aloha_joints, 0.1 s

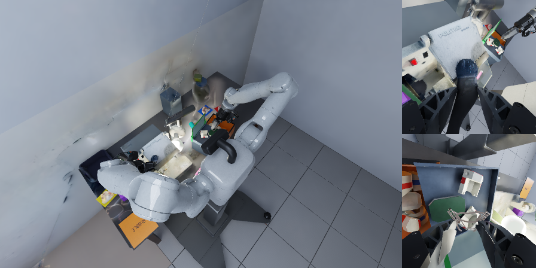R joints -89 34 57 -122 -60 -37 -25, 282 -273 198, 11 53 -84, -16 84 51, 36. L joints -92 -70 114 -123 -116 12 -61, 284 204 341, 8 -62 -78, -68 -61 41, 34. Camera -181 348 1260, 38 -41 -83, -72 -69 1
[-1.613, -1.216, 1.993, -2.143, -2.028, 0.209, -1.067, 0.43, -1.551, 0.590, 0.995, -2.134, -1.041, -0.653, -0.435, 0.45]

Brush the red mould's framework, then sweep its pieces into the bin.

[-1.634, -1.294, 1.782, -2.227, -2.120, 0.245, -1.043, 0.30, -1.551, 0.590, 0.995, -2.134, -1.041, -0.653, -0.435, 0.31]
